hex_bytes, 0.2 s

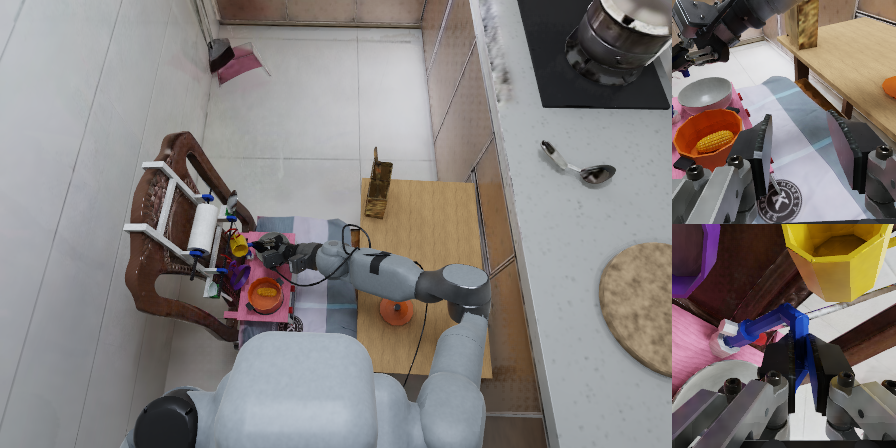R -239 1211 471, -80 48 37, -9 -70 71, 12. L -146 1141 161, 40 34 85, 91 0 -42, 35. Camera 1420, 1 91 41, 100 -1 0

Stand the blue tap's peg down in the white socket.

7F87D58297FF7E97DBFFF800800800800800800A7C
